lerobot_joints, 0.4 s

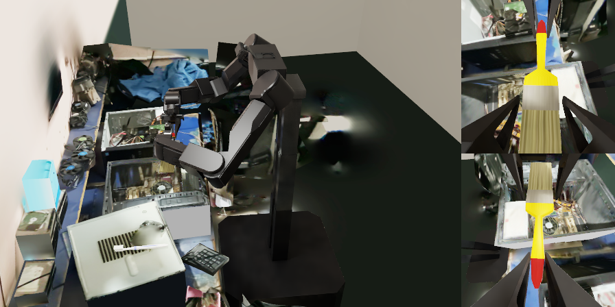R joints -34 28 39 -90 -55 50 63, 510 -48 243, 4 70 -71, 100 -6 0, 24. L joints 51 -38 -63 84 57 -55 -47, 521 89 239, -5 -63 -77, -100 9 -1, 74. Torso joints 21. Base. Camera 419 1689 1324, -8 -82 -56, -100 10 0
{"right_j1.pos": -33.8, "right_j2.pos": 27.6, "right_j3.pos": 39.1, "right_j4.pos": -90.4, "right_j5.pos": -55.3, "right_j6.pos": 50.4, "right_j7.pos": 63.1, "right_grip.pos": 24, "left_j1.pos": 51.2, "left_j2.pos": -37.5, "left_j3.pos": -62.8, "left_j4.pos": 84.5, "left_j5.pos": 57.0, "left_j6.pos": -54.9, "left_j7.pos": -47.0, "left_grip.pos": 74, "t1.pos": 20.9, "forward.pos": 0.0, "left.pos": 0.0, "turn_left.pos": 0.0}

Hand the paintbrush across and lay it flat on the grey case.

{"right_j1.pos": -33.8, "right_j2.pos": 27.6, "right_j3.pos": 39.1, "right_j4.pos": -90.4, "right_j5.pos": -55.3, "right_j6.pos": 50.5, "right_j7.pos": 63.1, "right_grip.pos": 0, "left_j1.pos": 51.1, "left_j2.pos": -37.5, "left_j3.pos": -62.8, "left_j4.pos": 84.4, "left_j5.pos": 57.0, "left_j6.pos": -54.8, "left_j7.pos": -47.0, "left_grip.pos": 44, "t1.pos": 20.9, "forward.pos": 0.0, "left.pos": 0.0, "turn_left.pos": 0.0}
